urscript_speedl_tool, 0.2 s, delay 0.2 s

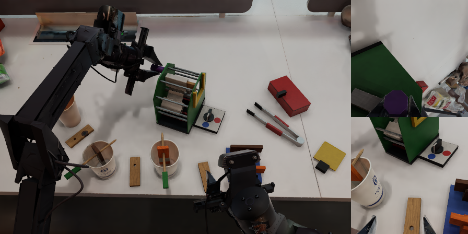R 70 603 264, -34 46 82, 94 21 27, 40. L -70 585 567, 60 72 35, 31 -61 73, 18. Camera 711, -3 82 57, 100 4 0

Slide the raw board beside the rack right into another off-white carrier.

speedl(in_tool([-0.081, -0.001, 0.006, -0.23, 0.13, -0.18]), a=5) # right
rq_move(130) # right
speedl(in_tool([0.000, 0.000, 0.000, 0.00, 0.00, 0.00]), a=5) # left
rq_move(238) # left
